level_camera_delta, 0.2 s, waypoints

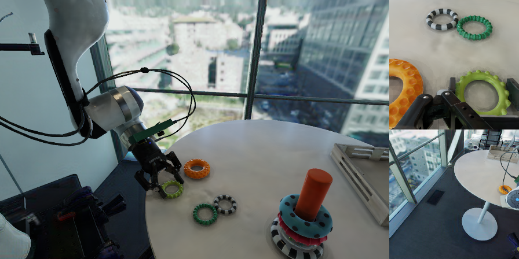R -64 421 419, 61 58 -54, -66 0 -75, 65. Camera 432, 0 47 88, 100 0 0

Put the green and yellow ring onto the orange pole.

R497479500501500501484
